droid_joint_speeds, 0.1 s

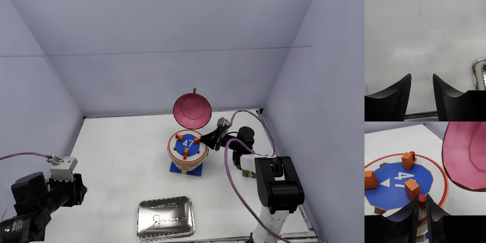R joints -1 110 54 57 -66 0, 445 -151 173, 41 91 0, 91 -41 1, 11. L joints 14 40 50 -50 14 13, 216 324 218, 76 -7 -64, -9 -100 -1, 35. Camera -46 -53 878, 65 -1 -76, -4 -100 -2

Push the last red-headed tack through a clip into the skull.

[0.01, -0.12, 0.15, 0.26, -0.04, -0.02, 1.00, 0.00, 0.00, 0.00, 0.00, 0.00, 0.00, 0.58]
